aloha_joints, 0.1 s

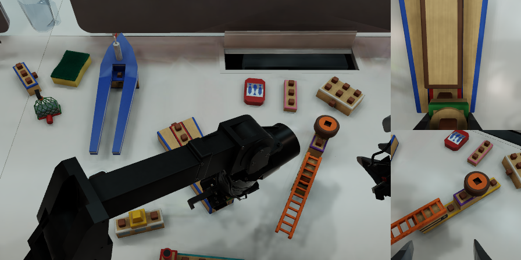R joints -21 67 54 -37 -38 -39, 324 -307 189, 65 40 -65, 53 -85 1, 50. L joints -55 135 121 -73 -16 -84, 305 -57 63, 21 12 -97, 49 -87 0, 30. Camera -3 -8 719, 57 2 -82, 3 -100 0
[-0.966, 2.351, 2.118, -1.271, -0.286, -1.464, 0.34, -0.358, 1.173, 0.936, -0.648, -0.655, -0.678, 0.57]

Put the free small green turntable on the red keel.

[-0.961, 2.343, 2.123, -1.291, -0.295, -1.465, 0.00, -0.358, 1.173, 0.936, -0.648, -0.655, -0.678, 0.58]
